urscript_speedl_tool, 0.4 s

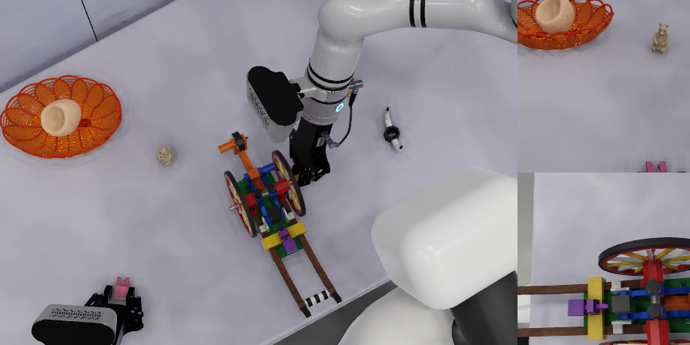R 62 1124 389, -13 93 -34, -40 26 88, 14. L -203 1189 226, 5 70 71, 100 1 -8, 27. Camera 1205, 0 94 33, 100 0 0

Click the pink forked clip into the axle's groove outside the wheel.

speedl(in_tool([0.000, 0.000, 0.000, 0.00, 0.00, 0.00]), a=5) # right
rq_move(219) # right
speedl(in_tool([0.001, 0.002, 0.002, 0.00, 0.00, 0.01]), a=5) # left
rq_move(255) # left
